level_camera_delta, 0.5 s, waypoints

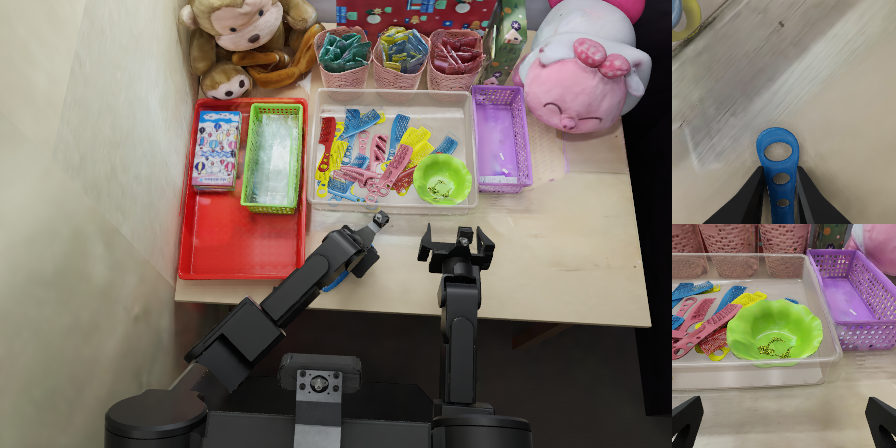R 236 1106 414, 7 34 94, 100 0 -7, 99. L 50 1204 399, 28 92 27, 69 0 -72, 20. Camera 1218, -1 93 36, 100 1 0

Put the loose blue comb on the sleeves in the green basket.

R501502499 L465407520507484497498
